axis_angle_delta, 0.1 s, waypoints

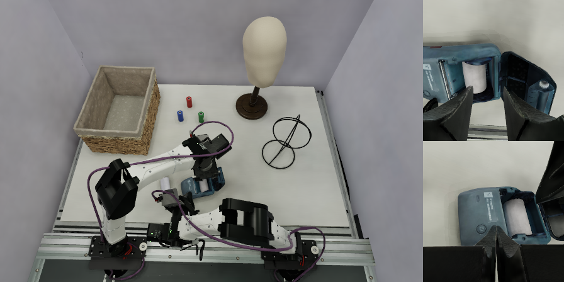R 184 60 57, 98 -3 -20, 6 -89 45, 0. L 246 -6 84, 32 -1 -95, 20 -98 8, 34. Camera -134 -28 991, 51 1 -86, 2 -100 0

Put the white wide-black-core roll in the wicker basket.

right position: -0.6 -0.4 -3.0; rotation: -0.18 0.98 -0.03 6.8
left position: -1.2 1.2 -1.6; rotation: -0.58 0.07 0.81 1.2; gripper: 3.3
